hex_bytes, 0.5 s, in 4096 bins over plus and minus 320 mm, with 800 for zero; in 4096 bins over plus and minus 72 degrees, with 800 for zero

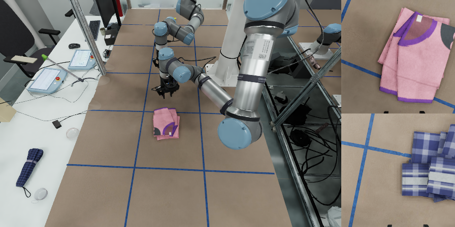R -65 844 1006, 0 100 1, 99 0 15, 44. L -30 828 728, 0 100 0, -94 0 -33, 45. Camera 1001, -1 81 58, 100 1 0

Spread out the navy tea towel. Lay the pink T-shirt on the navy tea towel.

92F80C95F8037F680A9F99207E397380080180CA02
